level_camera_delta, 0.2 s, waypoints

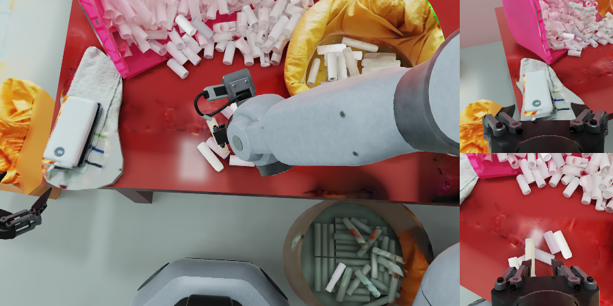R 0 810 272, -15 93 34, 92 1 40, 33. L -373 761 149, 25 57 78, 95 3 -32, 90. Camera 907, 0 97 26, 100 0 0

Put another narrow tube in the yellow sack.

R488506468497499498501
